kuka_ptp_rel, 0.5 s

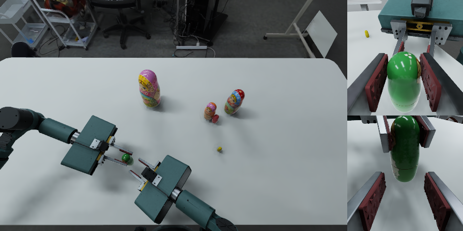R joints 126 -94 13 97 -28 -40 -144, 450 106 71, 52 78 -34, 83 -56 0, 34. L joints -125 -70 119 -110 -92 79 71, 473 140 99, -31 -91 -26, -95 32 1, 26. Base. Head 0 62. Camera 352 0 589, 47 0 -88, 0 -100 0

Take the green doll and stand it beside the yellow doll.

R: PTP_REL {A1 1.30, A2 -2.02, A3 0.09, A4 -2.91, A5 0.39, A6 0.33, A7 0.13}
R: GRIP(58.0)
L: GRIP(0.0)
